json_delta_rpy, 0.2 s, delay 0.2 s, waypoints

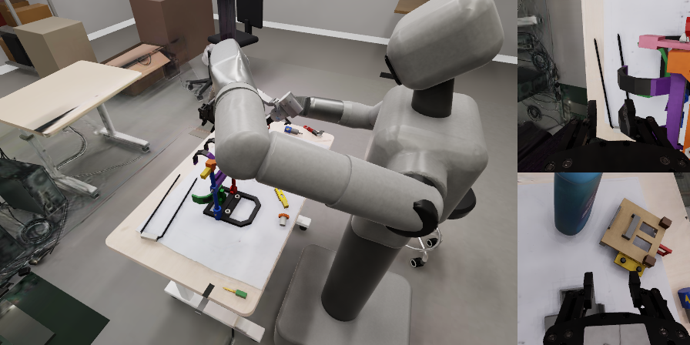R 546 -339 140, 64 -34 -69, -21 -94 26, 36. L 564 9 339, 48 -19 -86, -88 -2 -48, 27. Camera 95 614 844, 32 -65 -69, -90 -44 0

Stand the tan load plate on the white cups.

{"right": {"position": {"x": 6.8, "y": -38.3, "z": -14.3}, "rotation": {"roll": 8.7, "pitch": 8.5, "yaw": -12.0}, "grip": 0.53}, "left": {"position": {"x": 0.3, "y": 0.2, "z": 0.0}, "rotation": {"roll": 0.1, "pitch": 0.1, "yaw": 0.0}}}
